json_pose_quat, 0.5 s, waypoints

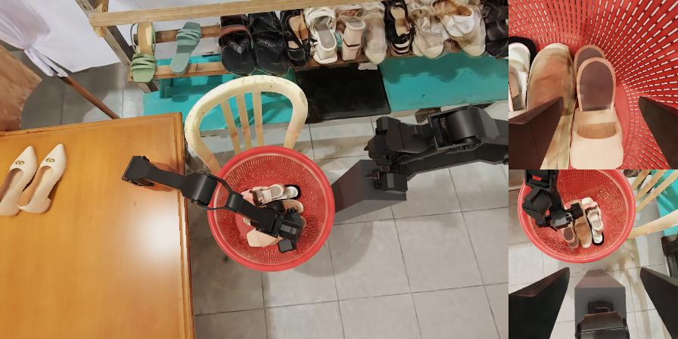R -3 -276 203, 1 41 -91, 100 -3 0, 71. L -145 -93 -186, 4 -40 -92, -96 -27 8, 77. Camera -229 16 921, 27 2 -96, 1 -100 -1
{"right": {"position": [-0.003, -0.276, 0.203], "rotation": [0.148, -0.701, -0.681, -0.152], "gripper": 0.071}, "left": {"position": [-0.145, -0.093, -0.186], "rotation": [0.151, 0.786, -0.585, 0.136], "gripper": 0.077}}

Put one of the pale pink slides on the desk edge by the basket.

{"right": {"position": [-0.002, -0.275, 0.201], "rotation": [0.142, -0.702, -0.682, -0.148]}, "left": {"position": [-0.143, -0.107, -0.243], "rotation": [0.155, 0.787, -0.579, 0.147]}}
